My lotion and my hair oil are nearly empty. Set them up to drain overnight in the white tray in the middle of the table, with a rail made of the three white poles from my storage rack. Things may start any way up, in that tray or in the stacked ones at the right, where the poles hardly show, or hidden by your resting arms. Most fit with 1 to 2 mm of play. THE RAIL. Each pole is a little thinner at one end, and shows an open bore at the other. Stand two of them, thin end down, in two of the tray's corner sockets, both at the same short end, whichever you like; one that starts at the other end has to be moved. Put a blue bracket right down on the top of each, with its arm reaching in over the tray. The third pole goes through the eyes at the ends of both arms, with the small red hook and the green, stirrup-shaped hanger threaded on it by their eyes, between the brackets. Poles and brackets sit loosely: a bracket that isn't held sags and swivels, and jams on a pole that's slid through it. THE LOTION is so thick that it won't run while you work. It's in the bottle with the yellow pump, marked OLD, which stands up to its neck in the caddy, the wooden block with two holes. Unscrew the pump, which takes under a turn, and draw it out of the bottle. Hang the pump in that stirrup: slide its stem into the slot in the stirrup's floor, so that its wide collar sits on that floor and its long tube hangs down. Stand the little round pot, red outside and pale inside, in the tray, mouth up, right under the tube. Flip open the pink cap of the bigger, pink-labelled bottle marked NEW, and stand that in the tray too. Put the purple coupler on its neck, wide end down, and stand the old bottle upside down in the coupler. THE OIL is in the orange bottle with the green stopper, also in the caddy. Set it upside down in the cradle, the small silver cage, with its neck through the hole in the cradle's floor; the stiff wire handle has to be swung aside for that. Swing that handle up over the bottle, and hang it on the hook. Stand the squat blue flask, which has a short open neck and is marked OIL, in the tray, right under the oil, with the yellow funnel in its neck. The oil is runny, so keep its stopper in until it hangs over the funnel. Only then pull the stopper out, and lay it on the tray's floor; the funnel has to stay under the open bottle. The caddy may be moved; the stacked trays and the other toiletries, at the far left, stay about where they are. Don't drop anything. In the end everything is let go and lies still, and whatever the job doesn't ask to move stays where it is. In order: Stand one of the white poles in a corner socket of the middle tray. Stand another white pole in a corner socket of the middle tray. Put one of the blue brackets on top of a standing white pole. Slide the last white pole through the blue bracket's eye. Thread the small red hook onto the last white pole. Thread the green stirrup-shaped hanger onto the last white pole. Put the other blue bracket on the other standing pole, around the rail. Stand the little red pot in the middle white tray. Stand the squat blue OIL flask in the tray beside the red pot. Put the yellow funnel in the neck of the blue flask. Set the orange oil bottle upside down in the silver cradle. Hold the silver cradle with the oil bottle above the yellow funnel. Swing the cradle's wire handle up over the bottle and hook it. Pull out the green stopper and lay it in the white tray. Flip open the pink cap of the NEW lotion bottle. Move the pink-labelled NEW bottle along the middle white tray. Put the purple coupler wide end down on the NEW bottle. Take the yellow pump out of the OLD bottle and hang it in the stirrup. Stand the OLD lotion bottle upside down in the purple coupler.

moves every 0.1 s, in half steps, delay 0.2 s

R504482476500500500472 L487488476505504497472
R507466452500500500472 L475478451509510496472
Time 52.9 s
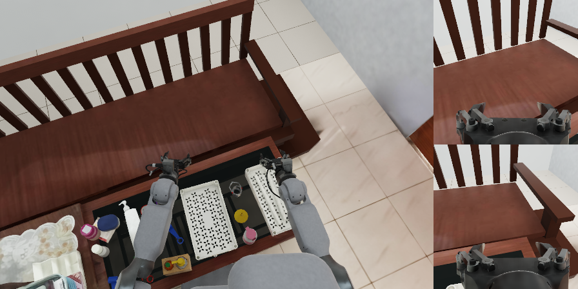C564 R557829401486560579598498520088e594782252 L456826403507558581600501491088e430780248

R511458445500498500481 L462476437509510496481
R503458453500492500500e555482468 L466474438509510496495
R499458461500488500500e568474483 L469472439512512495500e430464432
R496462464499486498500 L468474439510512494500e430458434
R490468467497482497500 L466478436509512498500
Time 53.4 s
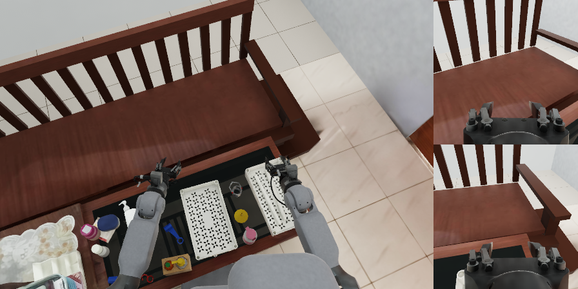C564 R558821391483561578597498523061e601780245 L450820391516551585598497483061e420777236

R487468470497480497500 L470474437509512496500
R490468473499480498500e574452510 L468476437509510496500
R486468474499478498500e576444516 L466476438509510496500
R489466477497476497500 L468478437507512496500
R485466478496476499500 L466476438509510498500
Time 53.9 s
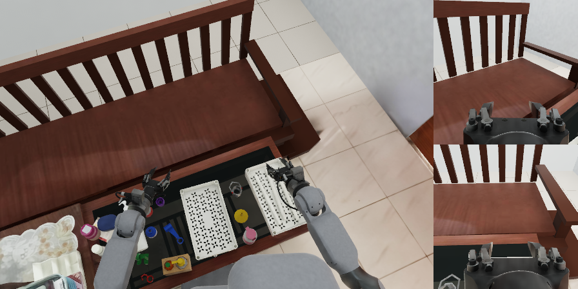C564 R556813382472563572592497539061e617771245 L442813376528542587596495472061e407767220

R488468481497478497500 L468476437506510499500
R487470478497476497500e561430529 L471480433502510499500
R487468478497476497500e560424533 L468478437502510500500
R490470481497476495500 L470480435500508502500
R482470479497476497500 L472480436497508503500
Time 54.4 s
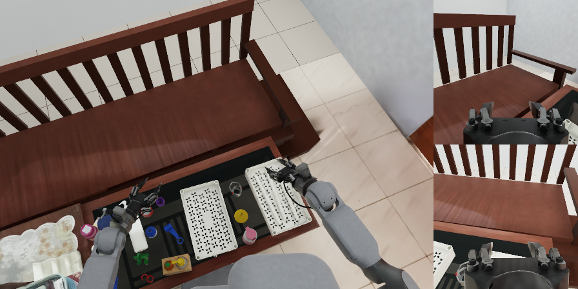C564 R553804375457567561580497560061e632755251 L434806358538536585592494461061e399753205

R488470481497478497500e535440527 L475480434497510503500
R490470481497476497500e534434529 L474480436497508505500
R490470481499476498500 L475482434494506509500
R490472481499478498500 L477480433492508508500
R496484491499486498500 L477480433492508508500
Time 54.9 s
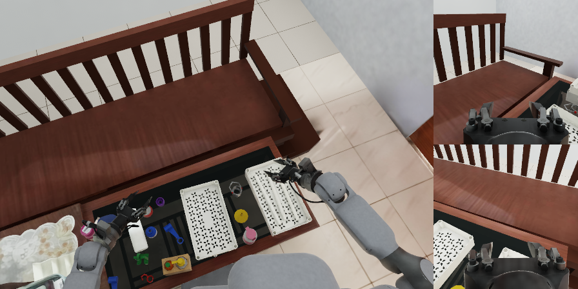C564 R549797369446570547565499576061e640741257 L428801341542540581589497455061e395740194

R501492502e511470515 L475480432492508508500
Re512470511 L480482438492506508500
R504500501 L485490461495502505500
L489492469495504503500
L488492466495504505500
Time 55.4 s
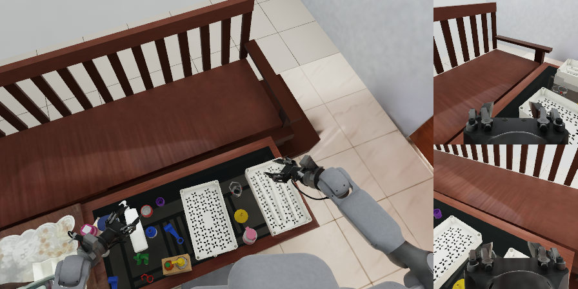C564 R548795368444571543560499580061e642735260 L423797326544548576587499450061e396729184

Re506478508 L487490470497502505500
Re508472510 L492492473497502503500
R503498503 L495496478
L496496483498502501500
L496496485
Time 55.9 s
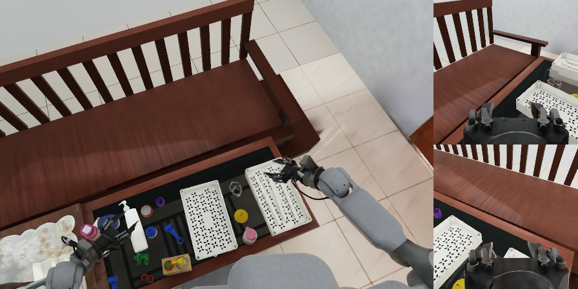C564 R548795368444571543560498580061e643733261 L420795320545551573585500448061e398725179

L493496486498502501500
Re508474508 L496498485
Re508472510 L495496486498502501500
R504500501 L498498491
hold
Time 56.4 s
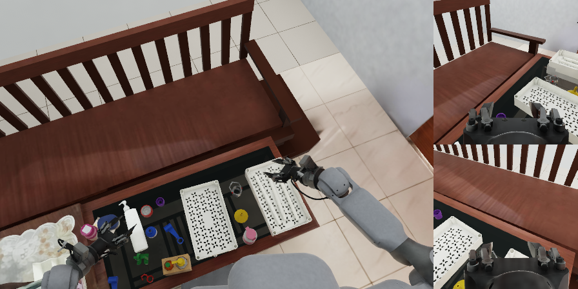C564 R548795368444570543560499580061e644731261 L419794316546553572584500446061e399724177

hold
hold
hold
hold
hold
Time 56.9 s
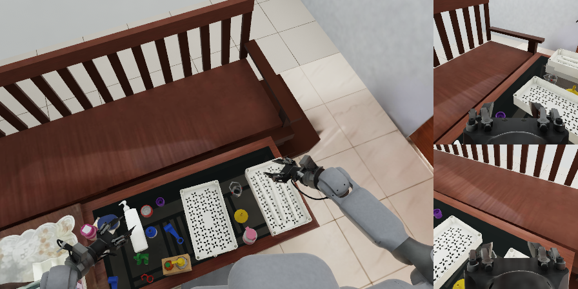C564 R548795368444570543560499580061e644729262 L419794316546553571584500446061e399723177

hold
hold
R502512499493514496473
R502522499485528492473
R490524491483530492482
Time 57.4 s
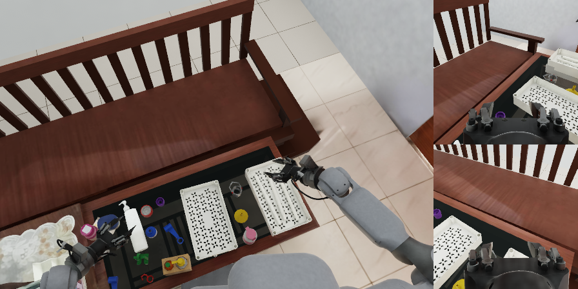C564 R549795368446571544562499578057e644728263 L419794316546553571584500446061e399723177

R490522489483530492500e496454549
R496522493484528490500e494444558
R501520496484528488500
R497524495484528488500
R493524494484526488500
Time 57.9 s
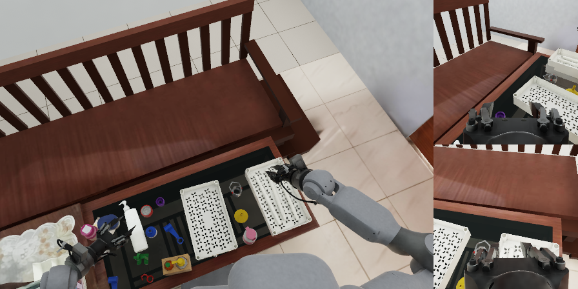C564 R550802368466582546583503556035e642724271 L419794316546553571584500446061e399723177

R495528495485526486500
R497530497487526485500
R497534495488526483500e455496565
R499536496489526479500e448488572
R502538499490520475500
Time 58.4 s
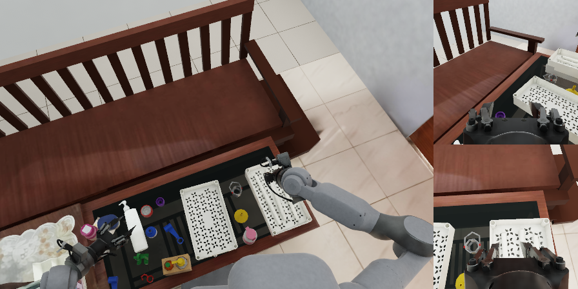C564 R550810366489591540595498531035e633727284 L419794316546553571584500446061e399723177

R499546496488518474500
R501558494485510476500
R501568494483500477500e434490558
R507546496489498485500e459470543
R505536503487492495500
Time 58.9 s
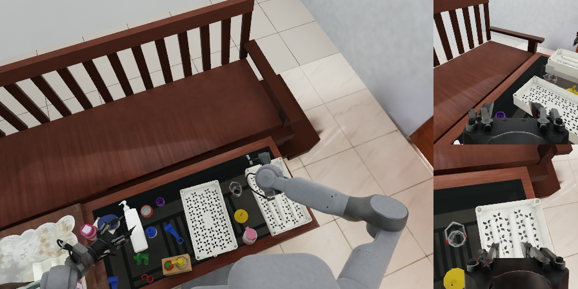C564 R550822364514595528596480519035e619728300 L419794316546553571584500446061e399723177

R502544499481488502500
R505538497485492503500
R503532495484492506500e490470516
R499532496481490510500e477428536
R507522506486492507500
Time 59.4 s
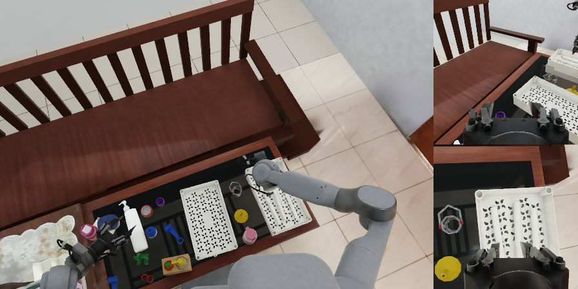C564 R551833362514598515594482529035e612724306 L419794316546553571584500446061e399723177

R510510509493496502500
R506512501493496504500e474452523
R499514498490494506500e465446526
R507510504491494504500
R506512501491494504500
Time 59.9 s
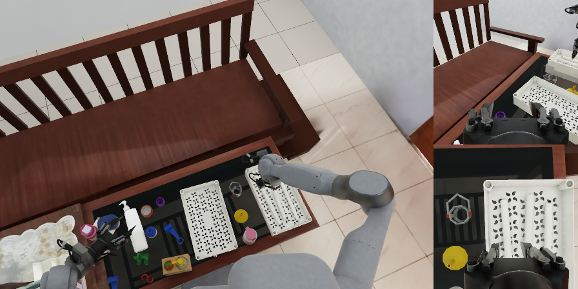C564 R550838361506600504593493536035e606710313 L419794316546553571584500446061e399723177

R506514501491494504500
R501510502493496504500
R505504503
R504502501e488490505
Re491492504
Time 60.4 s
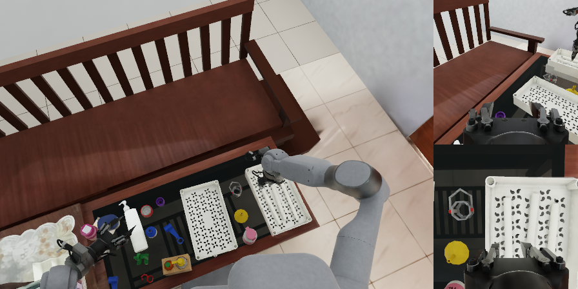C564 R551841361502600497592500540035e598702317 L419794316546553571584500446061e399723177

hold
hold
hold
R497522497
R498540493
R500540490
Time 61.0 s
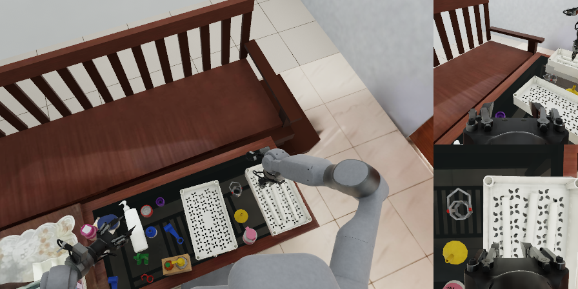C564 R551842362501600498592500540035e596701318 L419794316546553571584500446061e399723177

R501532494498498500500e462498513
R500528500e455492514
R505522503
R508518502
R501518496
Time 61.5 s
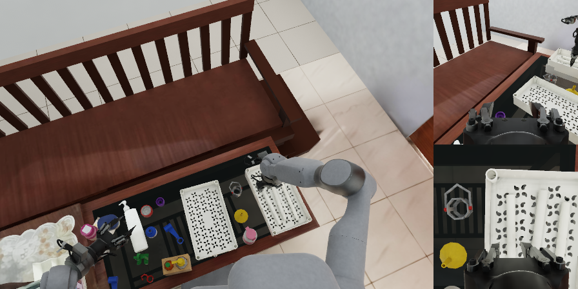C564 R551850361501600497591500541035e589704320 L419794316546553571584500446061e399723177

R500516498e474498506
R500516498e471496507
R504514501
R503510503
R500508498500500500466
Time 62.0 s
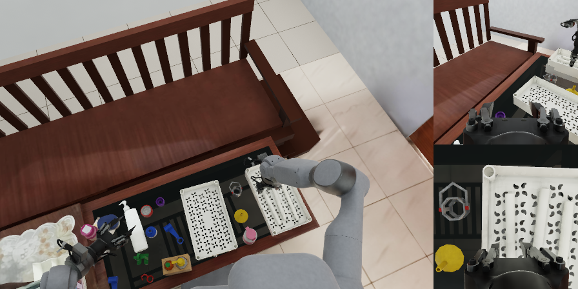C564 R551854360502600497591500541035e586705321 L419794316546553571584500446061e399723177

R500504498500500500466
R500502498500500500478
R501502496500500500486
R501502496500500500486
R501502496500500500486e491496502
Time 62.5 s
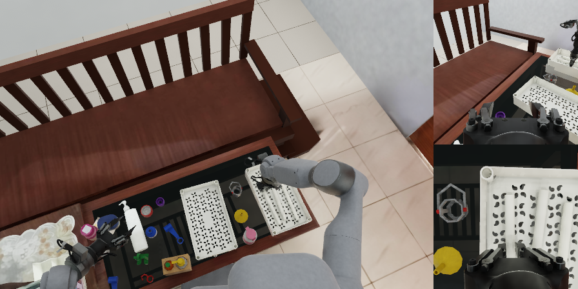C564 R551854361501600497591500540015e586705321 L419794316546553571584500446061e399723177

Re491496502
hold
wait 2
R497480497 L506516524503506497500
R494458499501498502490 L511532548504510491500
R492442506 L510542560503512488500
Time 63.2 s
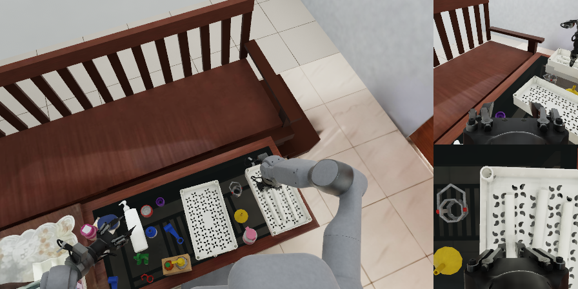C564 R551854359501600496591500541015e585703321 L420795317548552571583499444061e397724180

R496462509 L501528537501506494500
R478462505507494506490 L509530531500508498500
R466450504510490509490e505448495 L524542539501514496500
R457436506512490511490e506440493 L528548546499518498500
R474460504509494506490 L514532528498510500500
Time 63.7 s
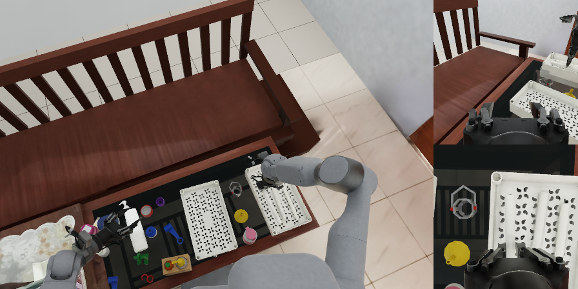C564 R548844360498600500590501544015e588696320 L424802327557548567578496437061e390728193

R475462500509494506490 L514532528500510500500
R466450504510490509490 L523546534500514502500
R457436508514488512490 L525552543499518504500
R472458506508494508490 L513530530500510502500
R471460499508494508490 L511534531500510502500
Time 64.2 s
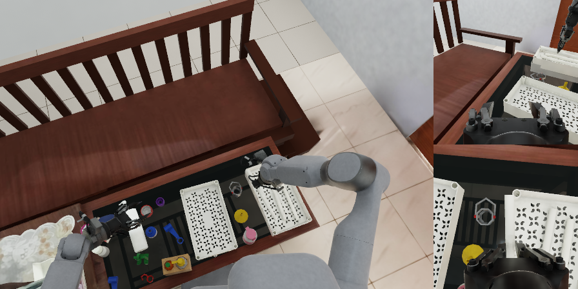C564 R538831361489599510585504552015e591685318 L431815335566550556567495426061e386735211

R462450503512490511490 L514550534499518506500
R453440505514490512490 L518556545499518506500
R452442505515490514490 L507556547498518510500
R450444502515490516490 L501558546497520512500
R454450501513490513490 L495552544499518512500
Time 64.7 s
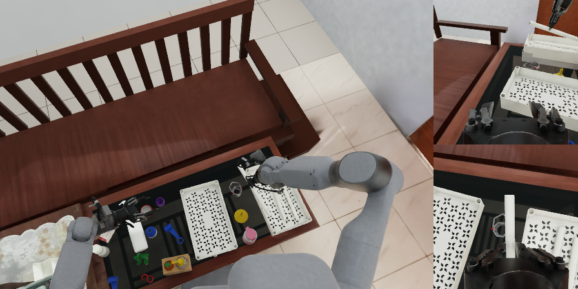C564 R530821361480596518581506558015e594678315 L435826341571554546557496418061e389747225

R452452503515490514490 L492554543499518512500
R448452502517490516490 L486560540497520514500
R452456501515492516490 L486556540497516514500
R446458501516492518490e525508492 L490528526498508508500
R439456504520490521490e527516492 L493506511
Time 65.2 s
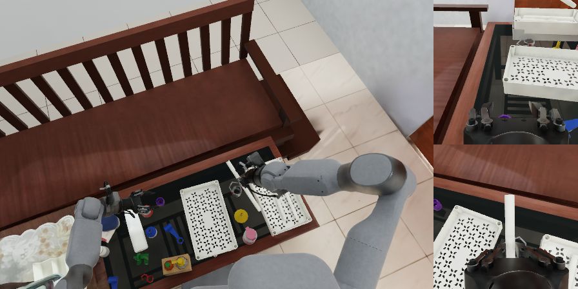C564 R518809361466590528575508566015e599674312 L434842349571563531540500408061e396756245

R455470499512492517490 L493500502
R453474499514492518490
R439470504520492521490
R458484496513494515490
R455488499515494516490
